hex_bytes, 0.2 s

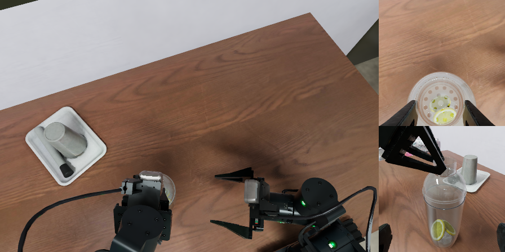R 62 544 68, -98 13 14, 14 0 99, 90. L -79 533 81, 8 66 74, 99 0 -11, 40. Camera 760, 0 91 40, 100 0 0

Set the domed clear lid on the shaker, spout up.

80080080080080080000C7F380080D800800800A0F
